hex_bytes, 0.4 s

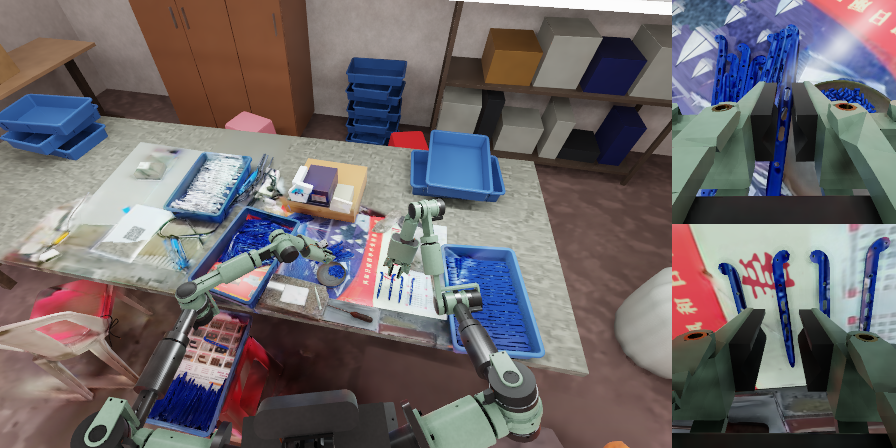R 197 1110 707, -9 99 -6, 92 6 -38, 21. L -53 1112 797, 48 81 35, 50 8 -86, 9. Camera 1181, -2 76 66, 100 3 0

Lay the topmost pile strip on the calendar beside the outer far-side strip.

624425774A448A6BC39FF7D7C69642B217CD6DBFFF
